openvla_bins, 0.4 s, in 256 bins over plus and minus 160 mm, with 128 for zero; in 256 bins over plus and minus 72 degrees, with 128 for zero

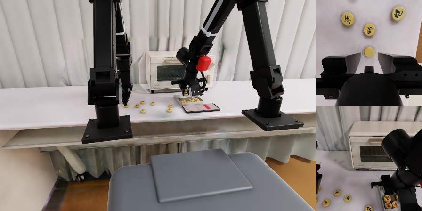R 137 -61 919, -9 70 71, 96 -11 24, 24. L -147 -18 852, 0 92 40, -1 40 -92, 39. Camera 352, 0 -92 -40

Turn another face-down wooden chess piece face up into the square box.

128 136 131 128 128 128 42 128 137 132 128 128 128 121
